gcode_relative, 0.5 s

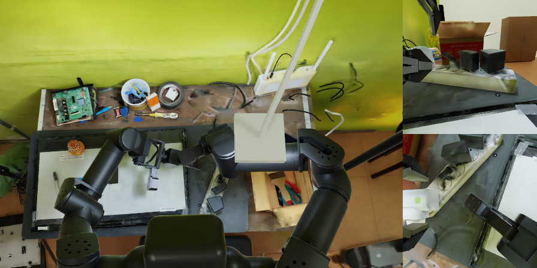R 382 -90 128, 3 -7 -100, 92 40 0, 67. L 351 -15 77, -16 -92 -34, 6 34 -94, 0. Camera 69 -37 1357, 30 1 -95, 1 -100 0

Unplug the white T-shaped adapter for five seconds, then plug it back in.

T1 G91 G1 X-0.7 Y-8.3 Z-7.9 A0.0 B0.0 C0.0 S66.4
T2 G91 G1 X-1.7 Y-11.3 Z-2.6
